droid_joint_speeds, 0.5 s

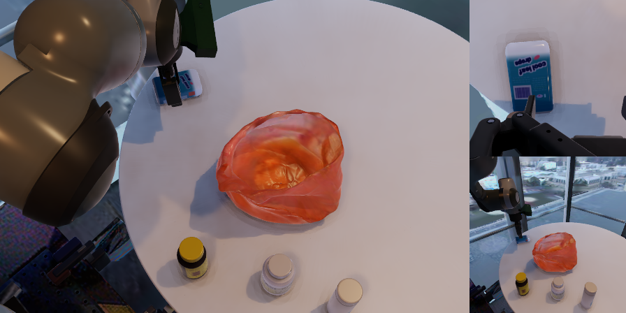R joints -31 28 50 -124 -40 139 -98, 543 177 91, 7 -4 -100, -56 -83 0, 89. Camera 160 -379 995, 34 34 -87, 71 -71 0

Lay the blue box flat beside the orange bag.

[0.09, 0.13, -0.03, 0.14, -0.02, -0.06, -0.06, 0.00]
